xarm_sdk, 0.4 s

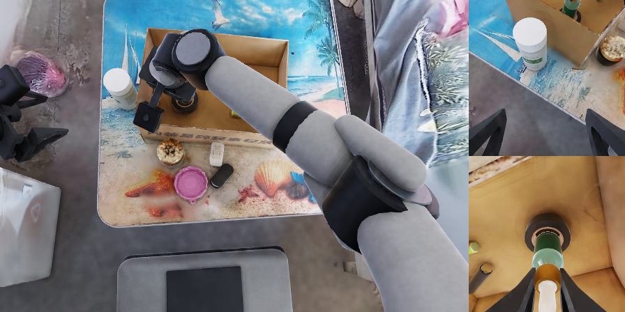R 525 18 90, 13 -7 -99, 49 87 0, 21. L 454 238 150, 37 -60 -71, -85 -52 0, 71. Camera 222 -35 737, 24 -7 -97, -7 -100 5
right.set_servo_cartesian([525.3, 18.0, 90.1, 179.8, 8.5, 150.4])
right.set_gripper_position(195)
left.set_servo_cartesian([454.1, 238.0, 150.4, -179.6, -45.1, -58.9])
left.set_gripper_position(674)

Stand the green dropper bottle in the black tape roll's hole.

right.set_servo_cartesian([530.1, 13.8, 75.3, 179.8, -1.3, 150.1])
right.set_gripper_position(85)
left.set_servo_cartesian([454.0, 238.0, 150.3, -179.6, -45.1, -59.0])
left.set_gripper_position(680)
